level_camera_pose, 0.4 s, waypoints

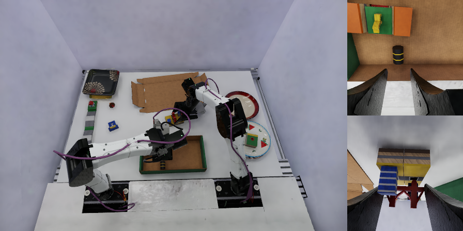R 21 912 538, -35 93 -7, 30 4 -95, 59. L -45 851 289, -2 94 35, 100 0 5, 35. Camera 953, 0 86 51, 100 -1 0
R505728385465593493530504405059 L489713322498594535600500505035

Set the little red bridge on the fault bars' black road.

R506731385464593493529504404018
